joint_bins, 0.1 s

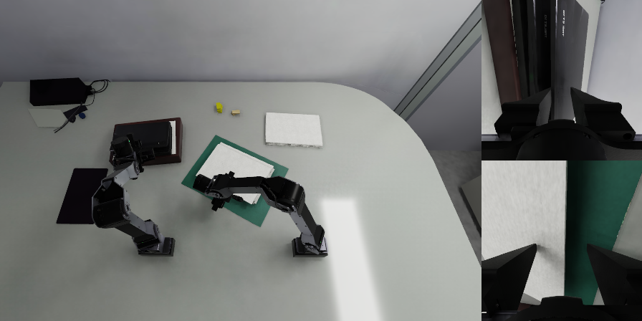R joints 65 119 74 -37 25 1, 230 36 48, 45 -6 -89, -80 43 -42, 64. L joints 19 86 36 16 7 95, 391 399 140, 82 14 -56, 55 10 83, 26. Camera -198 -16 1028, 50 -1 -86, 0 -100 1

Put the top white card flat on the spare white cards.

129 128 129 127 128 129 182 129 122 123 127 129 128 79
